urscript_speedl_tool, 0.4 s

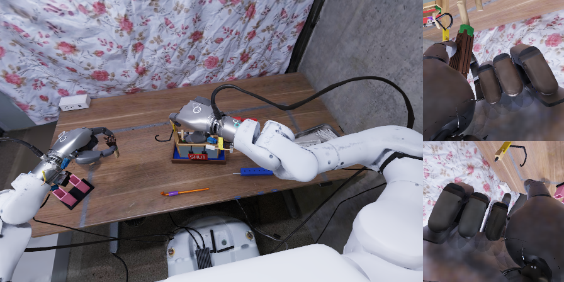R -85 501 383, -32 87 37, 50 48 -72, 29, tips -46 -136 236, -45 -174 240, -20 -140 138, -1 -141 133, 16 -150 128. L -319 576 382, 45 82 35, -33 -21 92, 13, tips -80 150 210, -81 178 216, -43 153 124, -25 150 119, -9 162 112. Camera 878, 0 83 57, 100 0 0

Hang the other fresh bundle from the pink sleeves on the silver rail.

speedl(in_tool([0.000, 0.000, 0.000, 0.00, 0.00, 0.00]), a=5) # right
rq_move(171) # right
set_thumb([0.000, 0.000, 0.000]) # right
set_index([0.000, 0.000, 0.000]) # right
set_middle([0.000, 0.000, 0.000]) # right
set_ring([0.000, 0.000, 0.000]) # right
set_little([0.000, 0.000, 0.000]) # right
speedl(in_tool([-0.110, -0.033, 0.032, 0.19, -1.14, -0.51]), a=5) # left
rq_move(255) # left
set_thumb([0.000, 0.000, 0.000]) # left
set_index([0.000, 0.000, 0.000]) # left
set_middle([0.000, 0.000, 0.000]) # left
set_ring([0.000, 0.000, 0.000]) # left
set_little([0.000, 0.000, 0.000]) # left
